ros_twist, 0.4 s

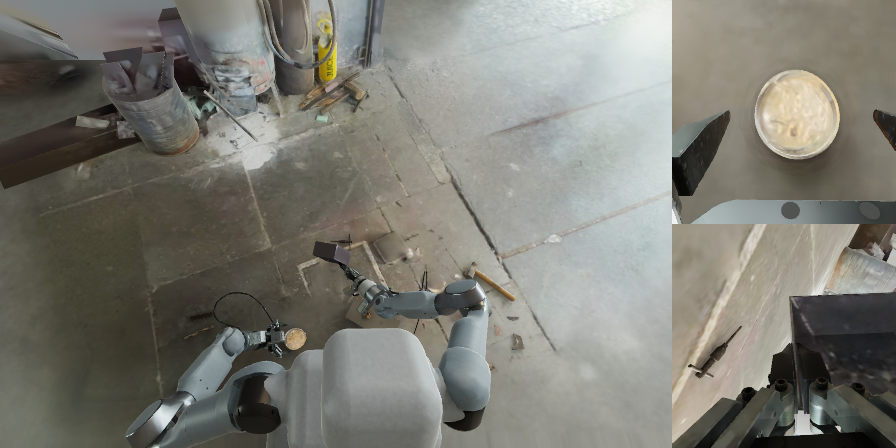R 477 31 136, 72 60 -34, -4 53 85, 4. L 165 247 78, 11 -61 -79, -98 -18 1, 101. Camera 60 58 1499, 41 -1 -91, -1 -100 0

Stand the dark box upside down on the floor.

right_twist: {linear: {x: -0.005, y: 0.066, z: -0.005}, angular: {x: -0.36, y: -0.47, z: 0.43}}
right_gripper: {position: 0.000}
left_twist: {linear: {x: 0.000, y: 0.001, z: 0.000}, angular: {x: 0.00, y: 0.00, z: 0.00}}
left_gripper: {position: 0.101}
